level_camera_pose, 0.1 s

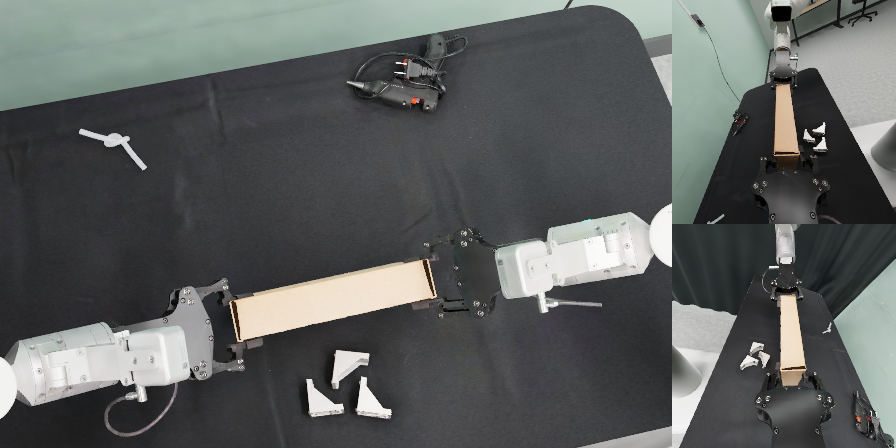R 91 790 262, -88 48 -2, -20 -33 92, 37. L -95 785 218, 81 47 35, 20 33 -92, 38. Camera 976, 0 92 38, 100 0 0
R523698316412548498480467592037 L476696304581547535520533408038

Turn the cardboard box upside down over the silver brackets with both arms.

R524700309410544504481454586032 L477699299580544541518547413031
